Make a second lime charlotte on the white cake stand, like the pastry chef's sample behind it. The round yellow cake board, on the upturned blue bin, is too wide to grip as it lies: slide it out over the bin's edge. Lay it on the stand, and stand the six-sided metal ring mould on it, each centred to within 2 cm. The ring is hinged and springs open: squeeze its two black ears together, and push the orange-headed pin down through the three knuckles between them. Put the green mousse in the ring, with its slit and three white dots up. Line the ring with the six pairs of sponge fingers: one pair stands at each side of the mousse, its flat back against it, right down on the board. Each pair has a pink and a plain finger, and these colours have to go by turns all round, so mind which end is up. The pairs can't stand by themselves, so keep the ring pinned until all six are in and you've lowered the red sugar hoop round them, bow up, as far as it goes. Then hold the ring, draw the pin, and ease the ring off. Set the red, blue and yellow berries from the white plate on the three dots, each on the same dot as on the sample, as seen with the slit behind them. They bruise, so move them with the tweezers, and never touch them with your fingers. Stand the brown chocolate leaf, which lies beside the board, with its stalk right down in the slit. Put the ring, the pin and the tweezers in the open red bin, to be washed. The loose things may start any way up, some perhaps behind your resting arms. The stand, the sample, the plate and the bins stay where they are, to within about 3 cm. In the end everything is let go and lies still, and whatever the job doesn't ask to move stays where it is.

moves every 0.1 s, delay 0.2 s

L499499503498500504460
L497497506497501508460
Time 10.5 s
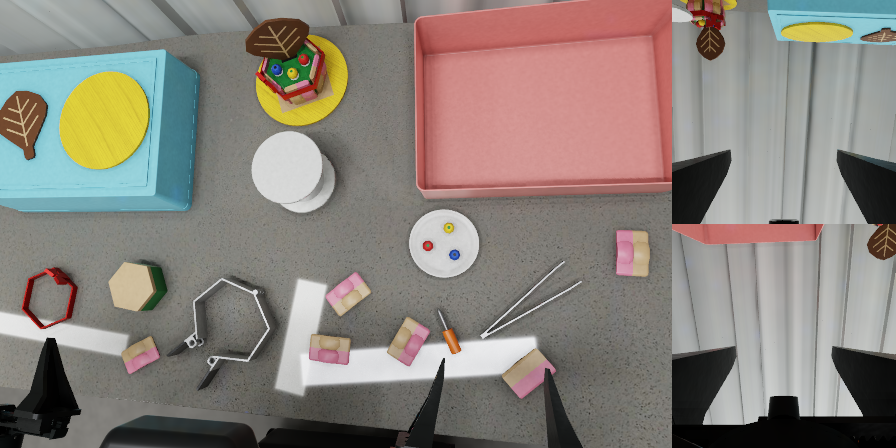C576 R514616237507509599400498507084 L390618240506515599400504506084

L493490515495503516460
L492484522494505523460
L492484531493508528462
L490486536491510531479
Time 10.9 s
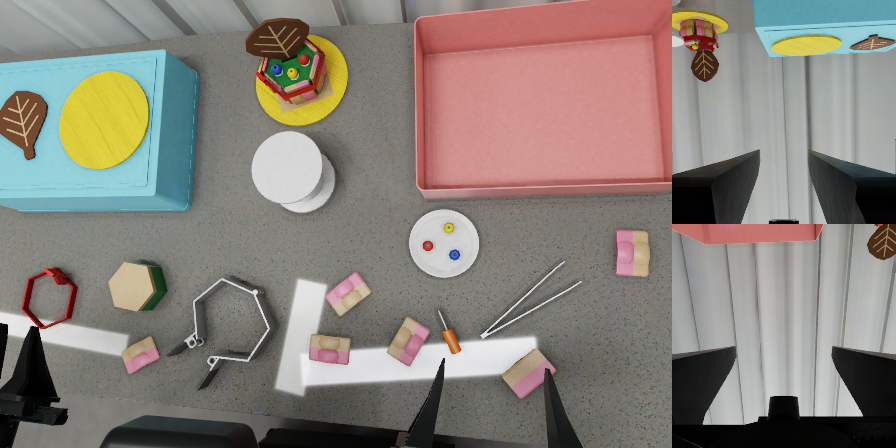C576 R514616237507509599400498507084 L387619244504527596401489508021

L487490544490513532500
L486493548488515533500
L484501553487517533500
L482506557486519533500
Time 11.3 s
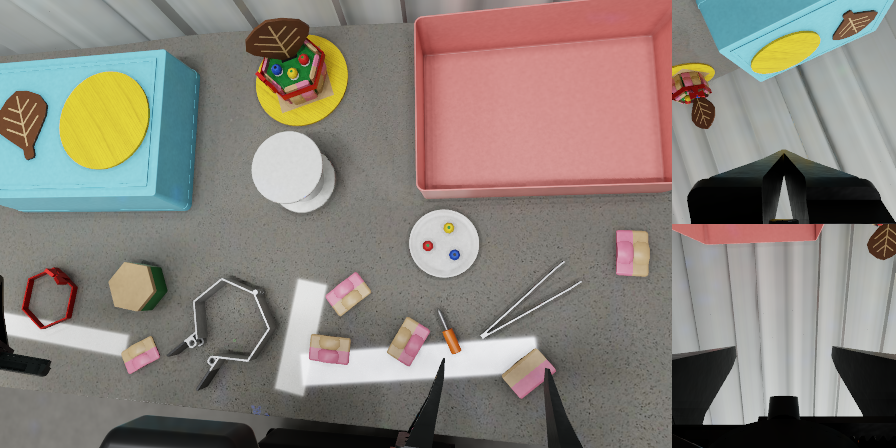C576 R514616237507509599400498507084 L381616260504544590414455525000

L480516559485522531500
L479521560484524529500
L478530558484526527500
L478535555485527525500
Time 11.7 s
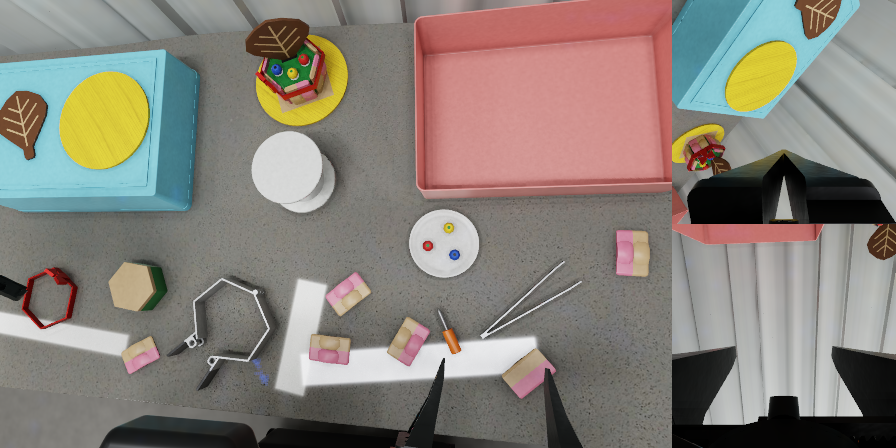C576 R514616237507509599400498507084 L373620284504562578447435554000

L479542550485527521500
L480545546486527518500
L481548539487527515500
L482550534488526513500
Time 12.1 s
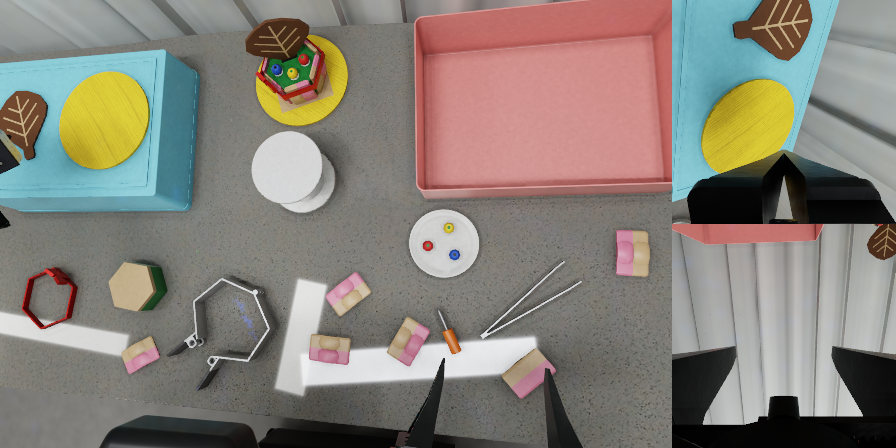C576 R514616237507509599400498507084 L364632304506575566482436574000

L486544524489522509500
L491539516491519506500
L496528508493514503500
L499521503495510501500
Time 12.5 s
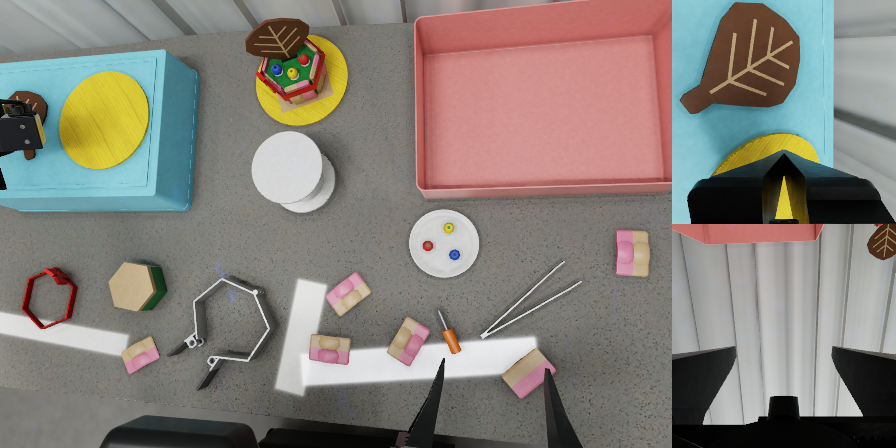C576 R514616237507509599400498507084 L356650318510585552517447583000

L502513500497506499500
L504508499498503498500
L504506498498502498500
L504506498
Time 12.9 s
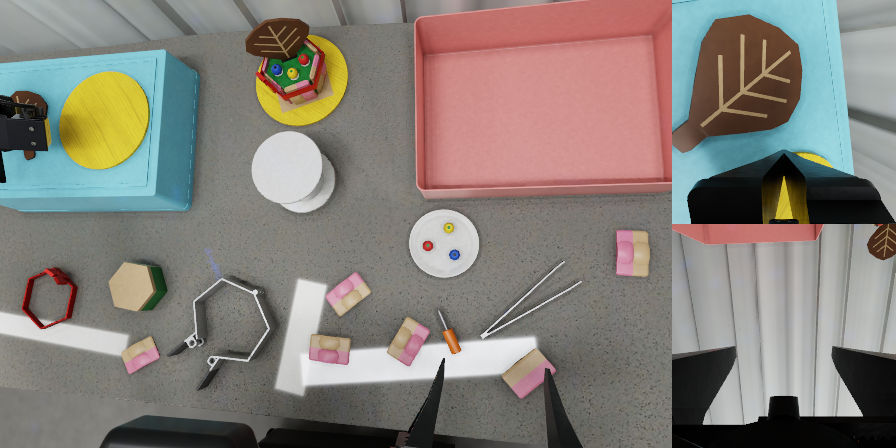C576 R514616237507509599400498507084 L354653320512586549524450583000

L504507498
L504507498
L503505498
L502502499
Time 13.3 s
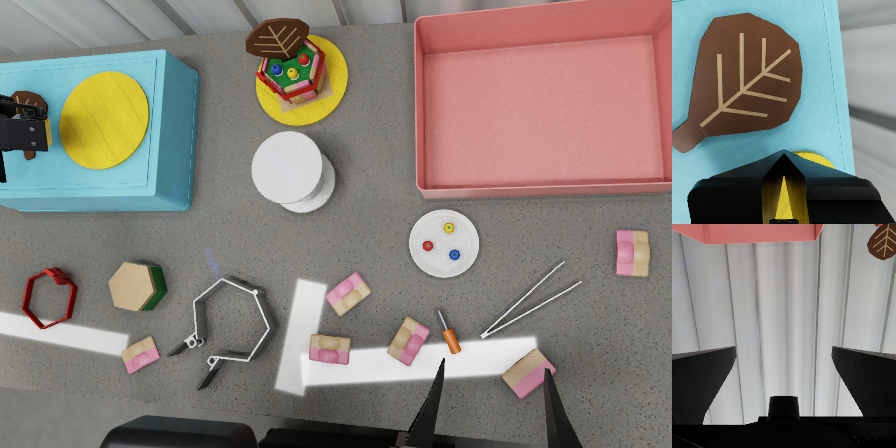C576 R514616237507509599400498507084 L355654319513587548524450583000

hold
hold
hold
L501508500
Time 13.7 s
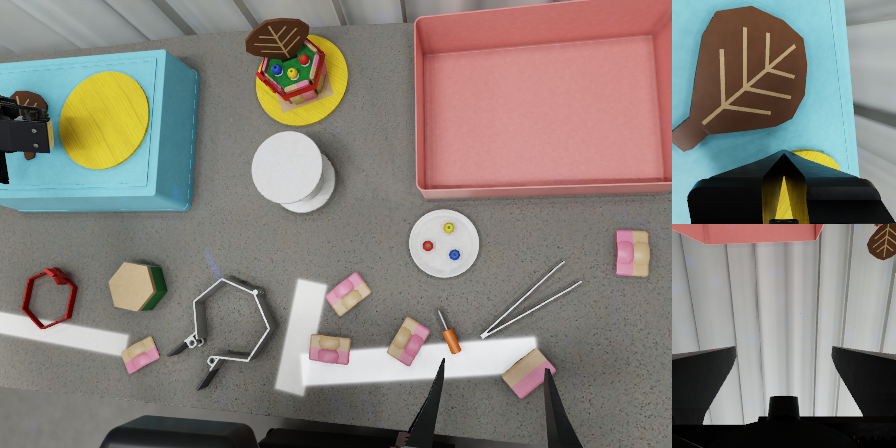C576 R514616237507509599400498507084 L355655319514587547525451583000

L501515500
L500516500
L500512500
L501504501
L501502500
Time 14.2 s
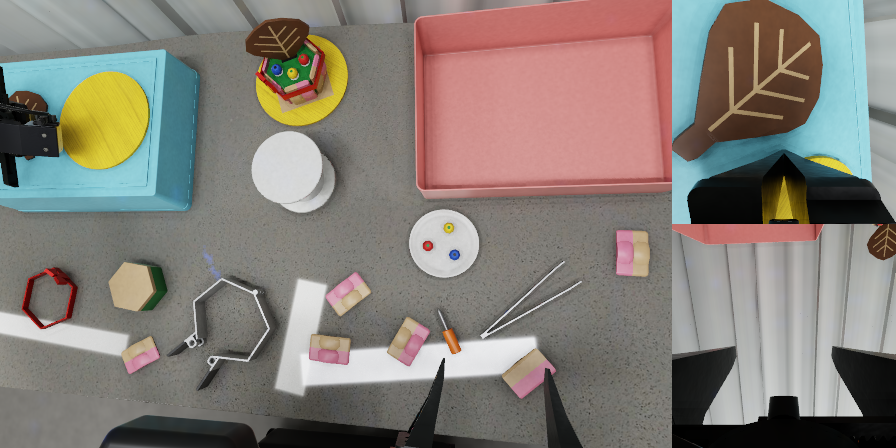C576 R514616237507509599400498507084 L355659319514587547524451584000

L504502499
L507503498
L514502497
L520502496
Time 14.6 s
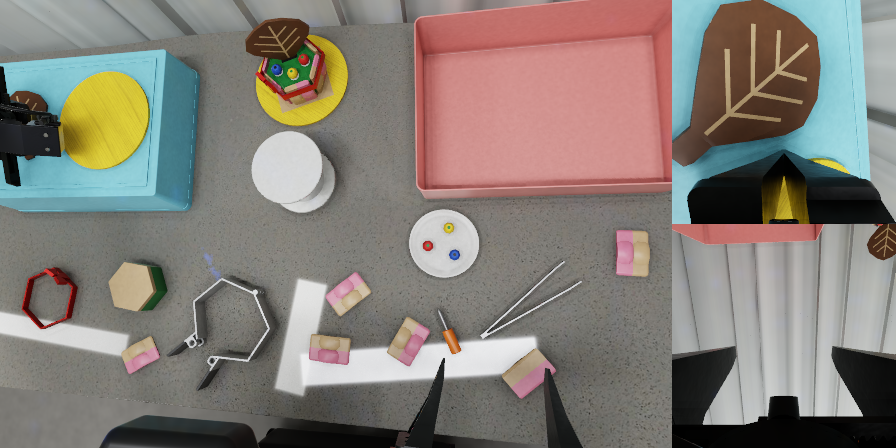C576 R514616237507509599400498507084 L356659320514586549525449583000

L523502496
L523502496
L521502496
L518502496
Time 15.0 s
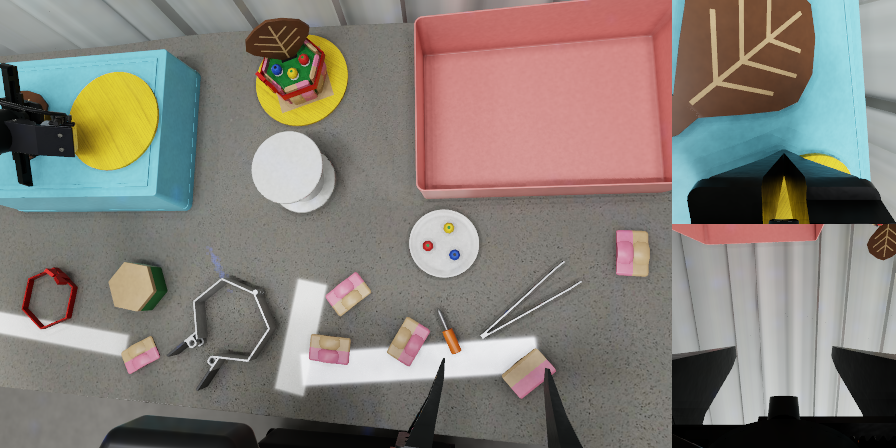C576 R514616237507509599400498507084 L362659319514586549525449582000

L515501496
L509501496
L508502496
L508501497
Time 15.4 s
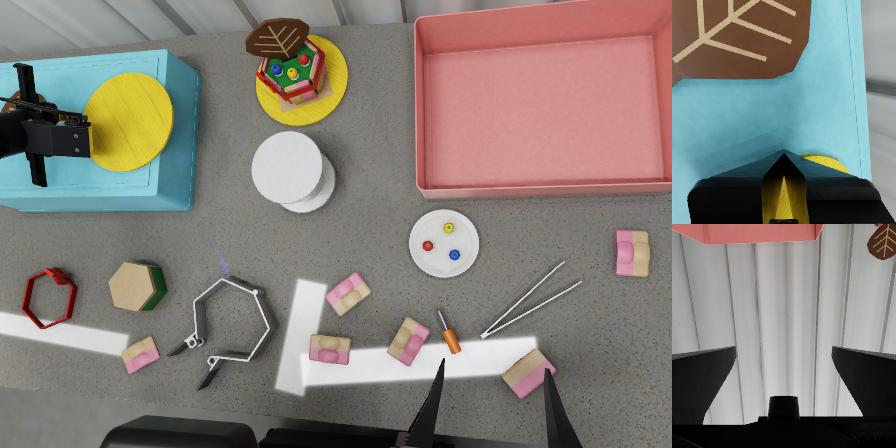C576 R514616237507509599400498507084 L367659319514586549525449582000

L510501496
L512501496
L511501497
L508501497
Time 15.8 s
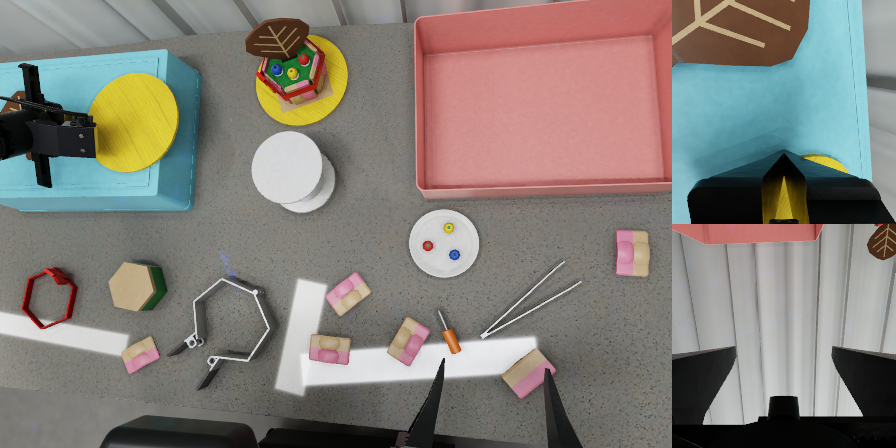C576 R514616237507509599400498507084 L370659318513586549525450583000

L504501497
L503501497
L503501497
L503501497
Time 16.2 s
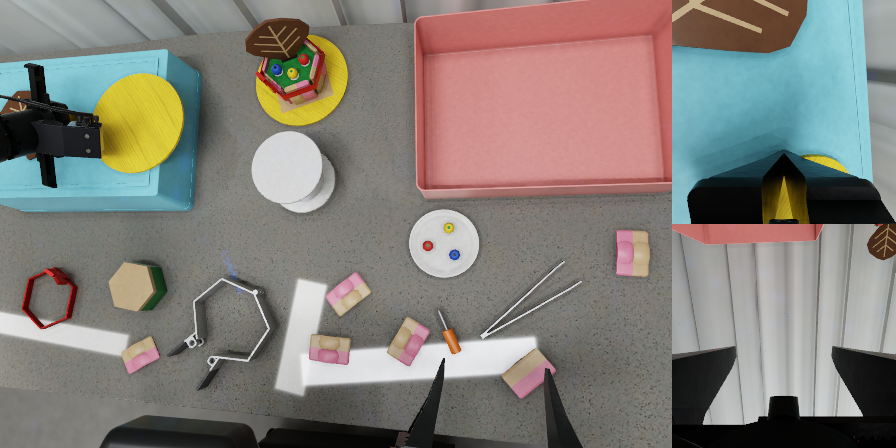C576 R514616237507509599400498507084 L371660318513586549525450583000

L503501497
L502501498
L501501498
L501501498
hold
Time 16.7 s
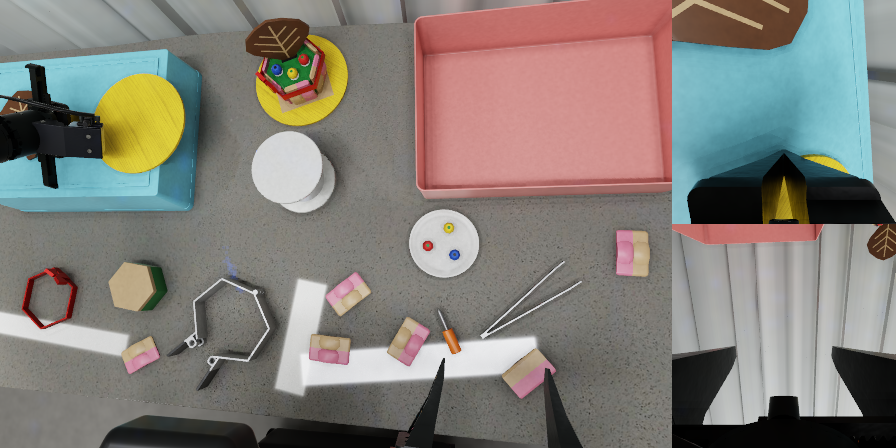C576 R514616237507509599400498507084 L372660318513586548525450583000

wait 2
L499494499500500500530
L499488499500500500530
L516476496504497500520
L533467493508493500500
L553461495516490500500
L561463496522487500500
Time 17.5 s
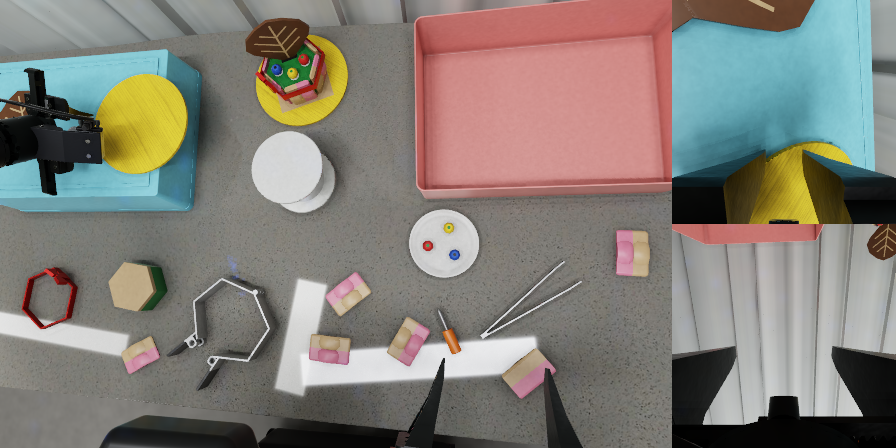C576 R514616237507509599400498507084 L378655313512587548522451584029

L556473492526483500500
L551477491529480499500
L537485492530479498500
L526491493530480497500
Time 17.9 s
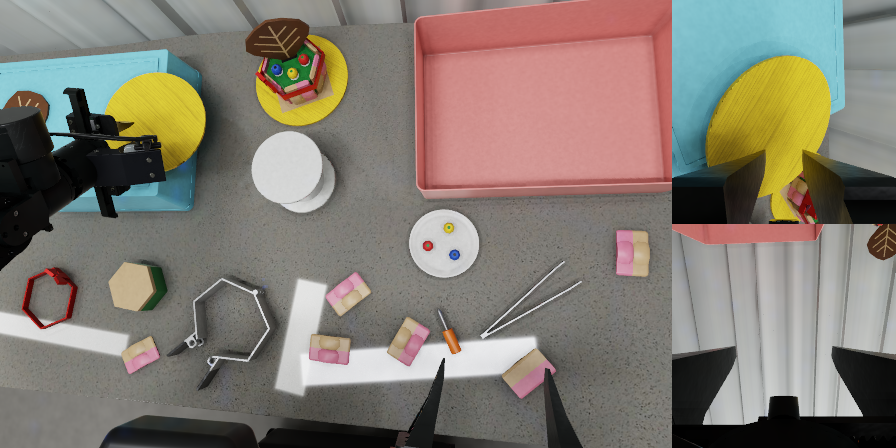C576 R514616237507509599400498507084 L401649306504576565513435575029

L510500494528481497500
L501506494526482497500
L494508497522485497500
L491506501520488497500
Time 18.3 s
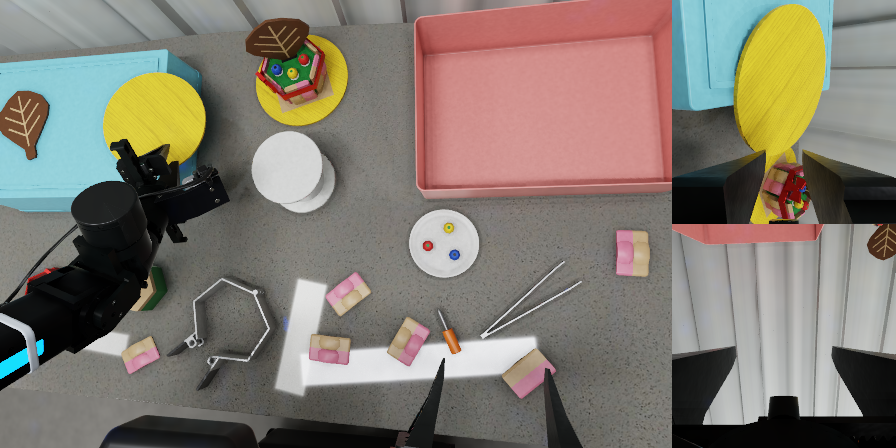C576 R514616237507509599400498507084 L411655298486552584499415553029

L490501507516492497500
L490497510511494498500
L494491510508496498500
L495490508507497499500
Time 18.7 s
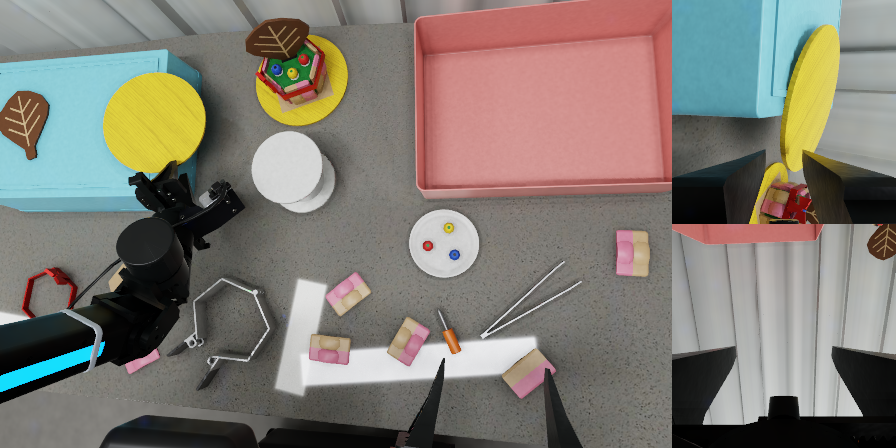C576 R514616237507509599400498507084 L410661297479541589494409541029

L495490506506498499500
L496490505505498499500
L497490505504498499500
L496490505504498499500
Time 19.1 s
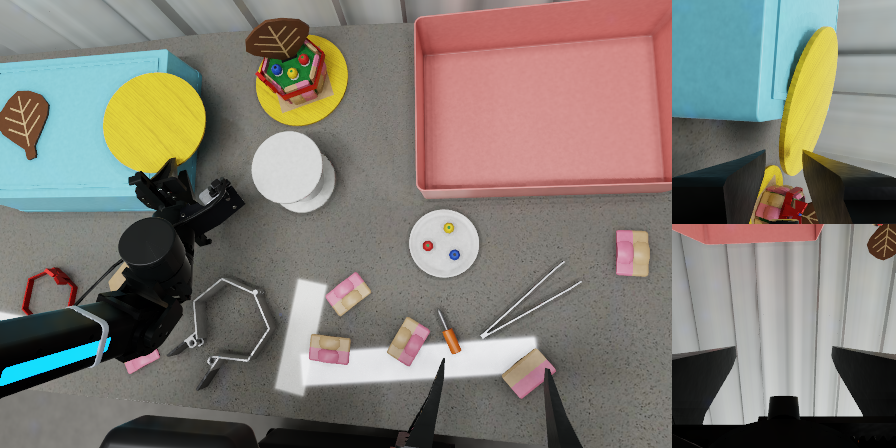C576 R514616237507509599400498507084 L409661298479539590493408539029

L497491504504498499500
L498493503503499499500
L500496502
L501497501
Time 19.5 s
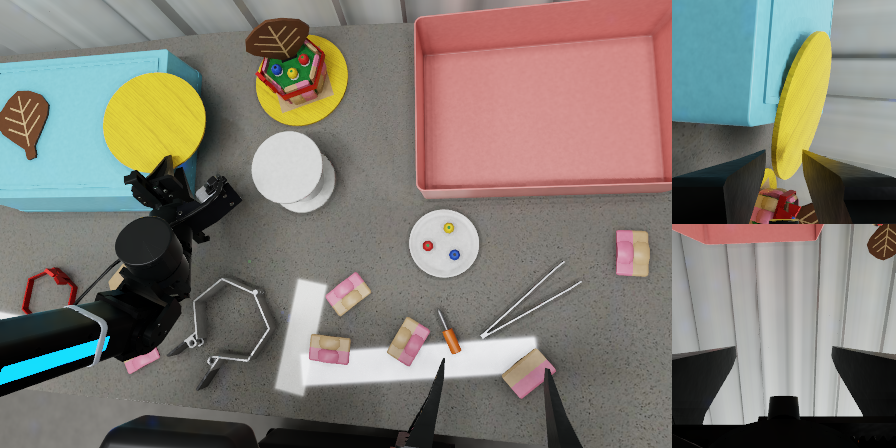C576 R514616237507509599400498507084 L408659299477537590492407536029

L501498501
hold
hold
hold
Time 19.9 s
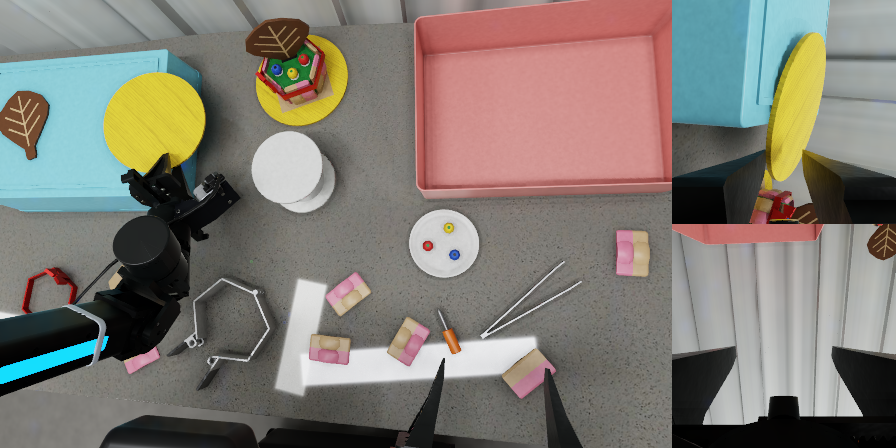C576 R514616237507509599400498507084 L408658299477536590492407535029

L502501496
L504501493
L506503494503505505500
L506504497506510509500
L507507498507513513500
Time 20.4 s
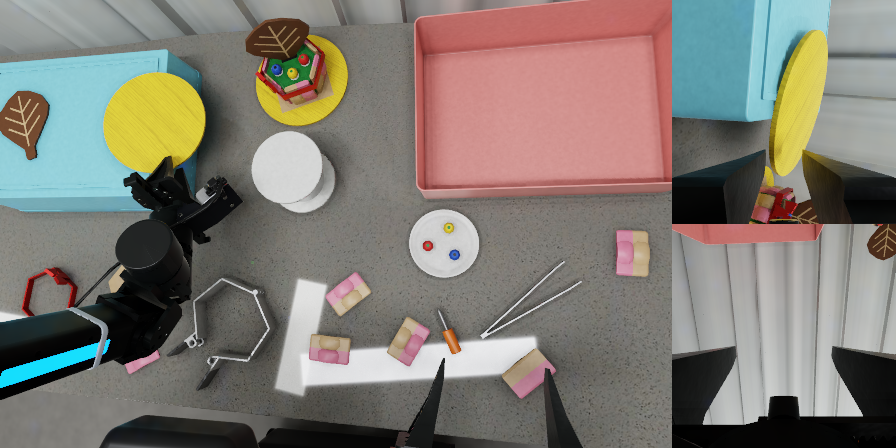C576 R514616237507509599400498507084 L409658298478534591494406534029

L509507499508515514500
L505505506506510509500
L501504511502504504500
L499503512
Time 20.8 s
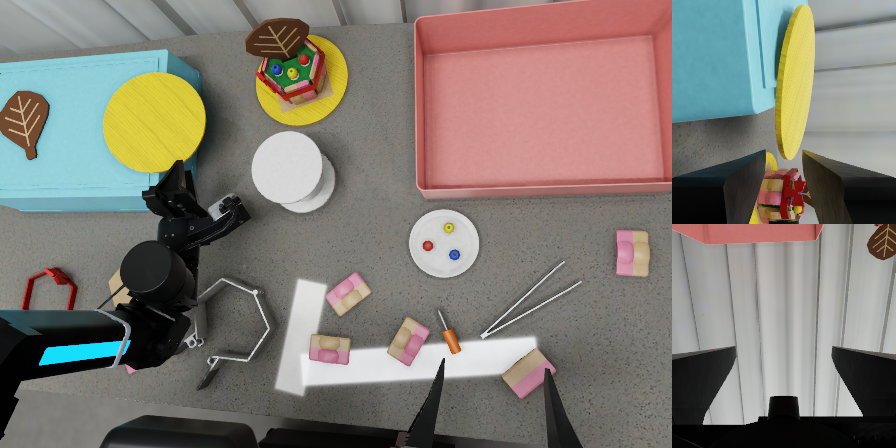C576 R514616237507509599400498507084 L412661298489524597511404525029

L498506505
L499509503
L499509504
L499509505
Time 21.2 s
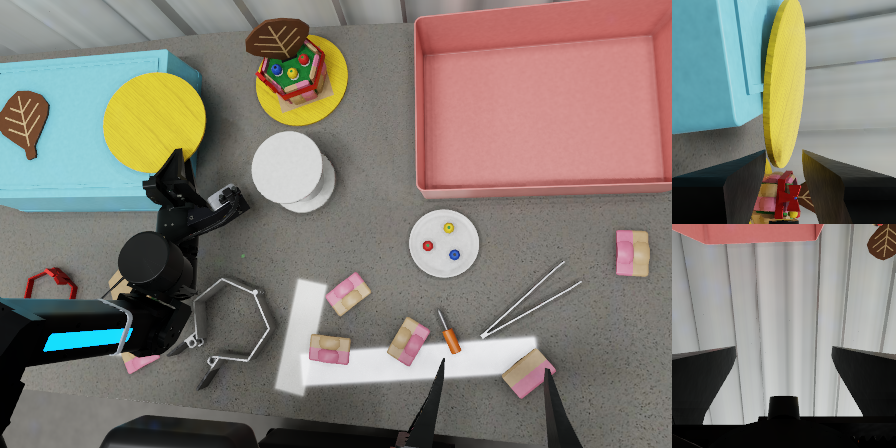C576 R514616237507509599400498507084 L412660302489522597511403523029

L498509505
L498509506
L499508504
L499508500
